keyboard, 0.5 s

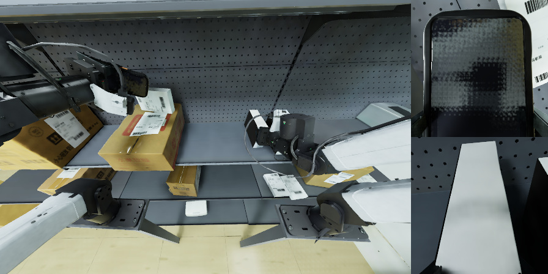R 239 340 378, -6 40 91, 99 11 1, 40. L -254 110 348, 24 13 96, -40 91 -2, 71. Camera 417, -1 70 71, 100 2 0

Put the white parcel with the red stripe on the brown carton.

R> a29 r29 s13 i4 q12 l10 x17 L> x21
